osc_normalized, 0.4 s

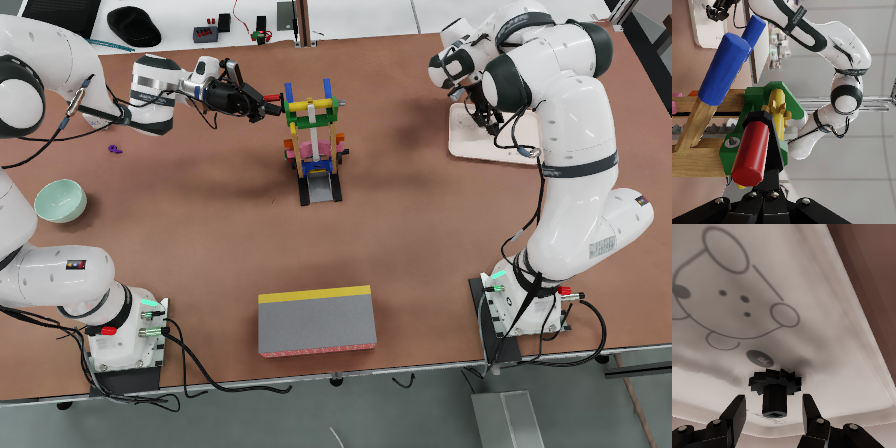R 516 -593 31, -49 -51 -71, 72 -70 0, 51. L 413 88 291, -37 -93 -1, -1 0 100, 0. Camera -264 -18 1050, 42 -2 -91, -8 -100 -1

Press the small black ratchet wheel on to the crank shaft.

[-0.001, -0.002, 0.000, 0.001, -0.004, 0.000, 0.73, 0.000, 0.000, 0.000, 0.000, 0.000, 0.000, 1.00]
